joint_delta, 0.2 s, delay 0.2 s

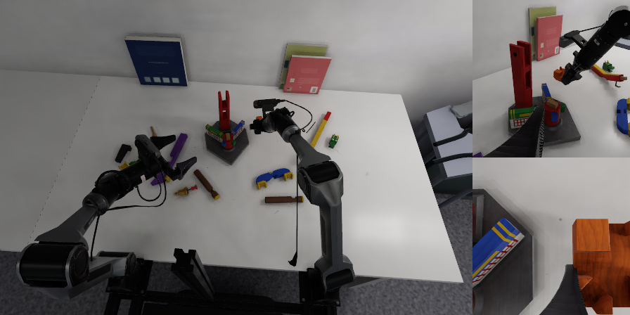R joints 19 130 -107 -7 42 12, 540 -122 71, 49 10 -87, 20 -98 0, 60. L joints 2 72 -29 69 -51 -50, 312 147 240, 68 -71 -18, -72 -70 3, 100. Camera -125 -22 948, 51 1 -86, 5 -100 2

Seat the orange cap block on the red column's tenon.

R500498498509500488459
